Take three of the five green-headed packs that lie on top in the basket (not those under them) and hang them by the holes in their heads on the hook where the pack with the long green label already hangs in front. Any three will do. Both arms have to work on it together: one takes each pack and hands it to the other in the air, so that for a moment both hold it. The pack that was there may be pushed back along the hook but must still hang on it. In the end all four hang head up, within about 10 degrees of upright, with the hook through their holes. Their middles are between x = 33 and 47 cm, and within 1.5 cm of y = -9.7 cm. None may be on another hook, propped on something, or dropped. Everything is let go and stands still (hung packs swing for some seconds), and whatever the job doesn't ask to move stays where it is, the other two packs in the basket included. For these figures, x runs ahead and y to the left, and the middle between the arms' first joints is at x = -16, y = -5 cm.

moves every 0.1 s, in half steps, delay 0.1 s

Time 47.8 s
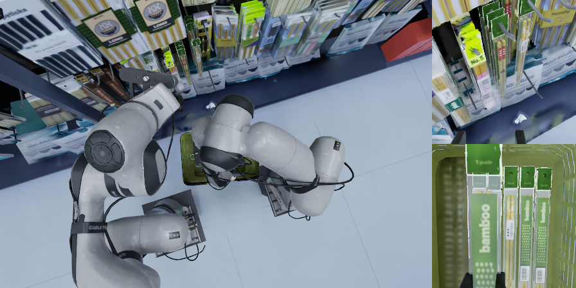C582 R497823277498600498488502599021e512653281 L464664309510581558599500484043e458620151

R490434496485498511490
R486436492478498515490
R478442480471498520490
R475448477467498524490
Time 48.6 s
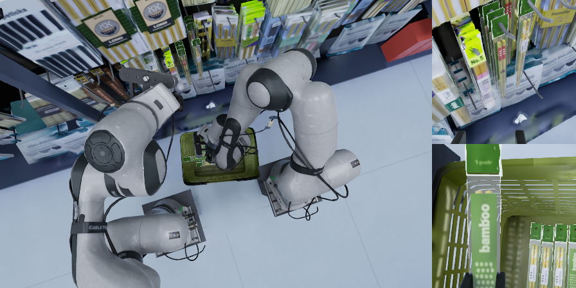C582 R488799270471586458479537590021e557649318 L464664309510581558599500484043e458620151

R494442492467498527490
R503436494469498528490
R503432497469500528490
R510430504473500527490
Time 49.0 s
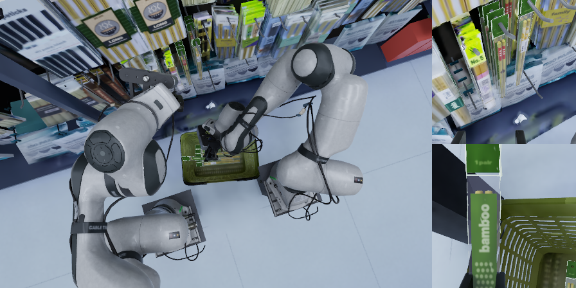C582 R489788269458570442472550582021e585657326 L464664309510581558599500484043e458620151

R516432506476500526490 Le510502501
R519432509478500524490e647548467 Le510502501
R522434509478502524490e634550458
R526434516480502522490 L518504495498502496500
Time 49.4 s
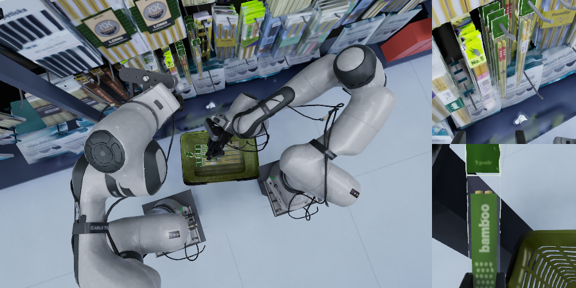C582 R492774270448552432463558573021e615666322 L464664309509581558599500484043e459620151

R530432517480502522490 L538506491498504493500
R525436515482500519490 L544506491498504493500
R526440516484502520490 L541506491498502493500
R528438517484502520490 L544506491497502492500
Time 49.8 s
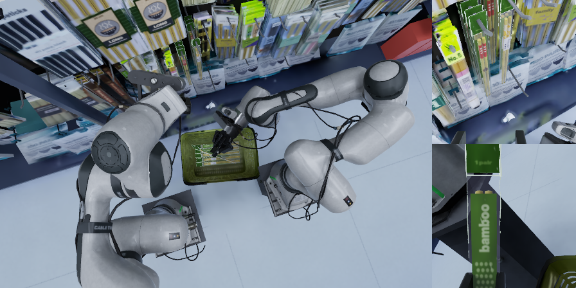C582 R499762273441535427455561565021e634671310 L472666308515581557598495482043e457621151

R529438519484504520490 L544506491497504492500
R531438520484504520490 L545506492500504492500
R529438519482502519490 L545506492500502492500
R526440519484502518490 L545508492498502493500
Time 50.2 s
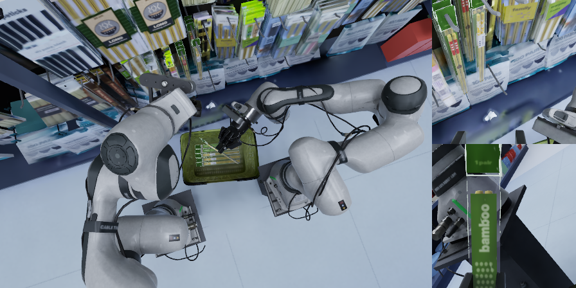C582 R506748277436515425447562558021e646675298 L482667305522580555597488479043e454621150

R528440520485502519490 L542506493498502493500
R530436517484502520490 L545506492498504490500
R531438520484502520490 L546506494498504490500
R531440523484504520490 L545508495500504492500
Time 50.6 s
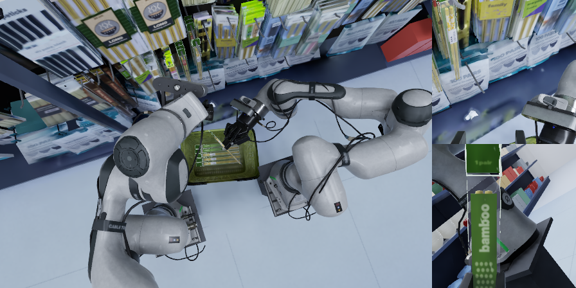C582 R512736280434497425439561551021e652677289 L491668303528580554596482476043e452620151

R529438519484504520490e516502471 L545508495498504493500
R529442519484502518490e510496477 L544508494498502493500
R531442520484502518490 L544506494497502492500
R531438520484502520490 L546504494498504490500
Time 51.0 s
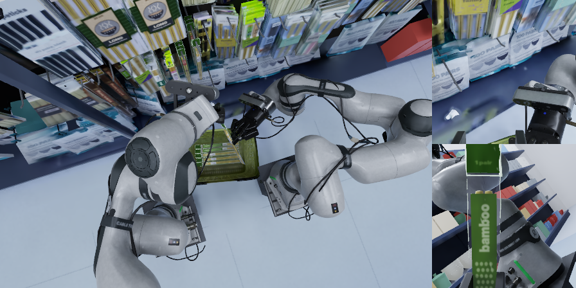C582 R518723283435480427432558545021e656679282 L500670301534579551594477474043e449619152

R531440520484504520490 L545506495500504492500
R533440520485504519490e510496477 L545506495500502492500
R533438520484504518490e506488484 L546508494497502492500
R529442519485502516490 L545506492498504493500
